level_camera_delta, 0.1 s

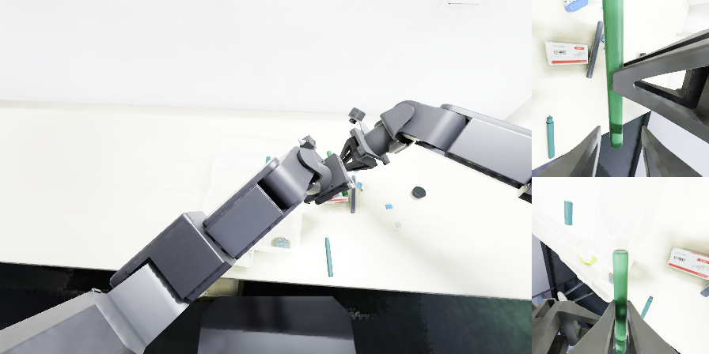R 167 467 306, -60 79 -10, 78 61 14, 11. L 166 466 250, 73 67 13, 66 -74 11, 39. Base. Camera 645, -1 86 52, 100 1 0

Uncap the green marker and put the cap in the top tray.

R500500500500500500489 L499504500500500501501 B500500500
